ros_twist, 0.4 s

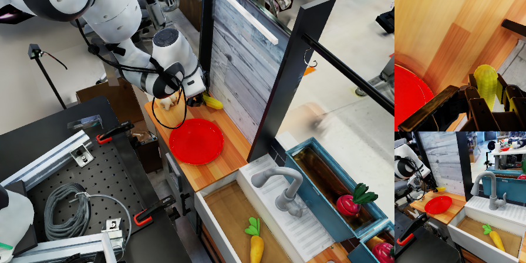R 636 212 156, 37 1 -93, 77 56 31, 27. Camera 295 -386 972, 26 50 -83, 89 -46 0

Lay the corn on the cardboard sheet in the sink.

twist: {linear: {x: 0.000, y: 0.001, z: 0.001}, angular: {x: 0.00, y: 0.00, z: 0.00}}
gripper: {position: 0.000}
